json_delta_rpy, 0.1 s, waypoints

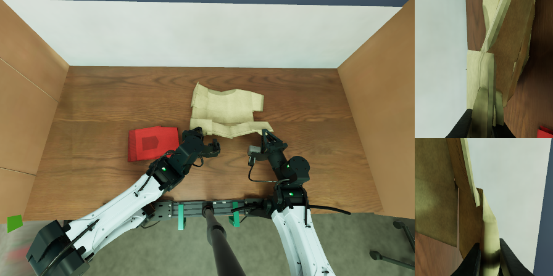R 277 -219 193, 96 17 -21, 22 0 98, 12. L 290 35 196, 82 -29 -50, -50 6 -86, 11. Camera 65 30 785, 32 -4 -95, -3 -100 4

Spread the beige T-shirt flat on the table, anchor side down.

{"right": {"position": {"x": -12.3, "y": 1.5, "z": -9.9}, "rotation": {"roll": 0.0, "pitch": 0.1, "yaw": 0.5}, "grip": 0.00}, "left": {"position": {"x": -16.7, "y": 2.9, "z": -11.4}, "rotation": {"roll": -1.2, "pitch": -0.3, "yaw": 0.8}, "grip": 0.00}}
